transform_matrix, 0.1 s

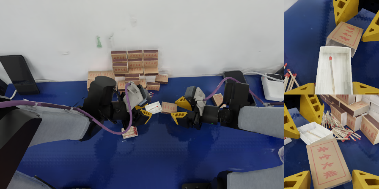R 258 -137 56, 36 85 -38, 90 -42 -8, 39. L 260 -37 54, 20 -86 -47, -94 -30 15, 32. Camera 30 -2 604, 46 -4 -89, -4 -100 2
right matrix: 0.232 0.904 0.359 0.258 0.317 -0.419 0.851 -0.137 0.920 -0.083 -0.384 0.056; gripper: 0.039
left matrix: 0.269 -0.942 0.200 0.260 -0.416 -0.301 -0.858 -0.037 0.869 0.147 -0.473 0.054; gripper: 0.032

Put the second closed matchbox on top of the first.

right matrix: 0.233 0.907 0.351 0.259 0.381 -0.418 0.825 -0.136 0.895 -0.058 -0.443 0.059; gripper: 0.033
left matrix: 0.241 -0.948 0.207 0.255 -0.479 -0.302 -0.824 -0.038 0.844 0.099 -0.527 0.054; gripper: 0.026
